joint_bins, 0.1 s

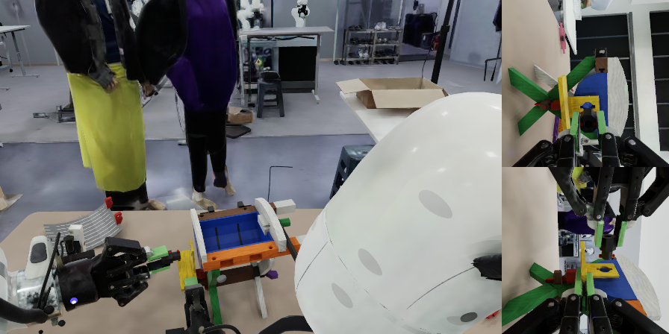R joints 74 19 -5 -134 -123 106 70, 400 97 99, 96 29 0, 0 -1 100, 6. L joints -6 -6 -1 -161 -121 105 71, 431 154 133, 47 -88 -1, 0 -1 100, 22. Camera -90 -28 567, 90 3 -44, 3 -100 -2

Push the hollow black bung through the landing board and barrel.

128 128 128 128 128 128 128 1 128 128 128 128 128 128 128 0
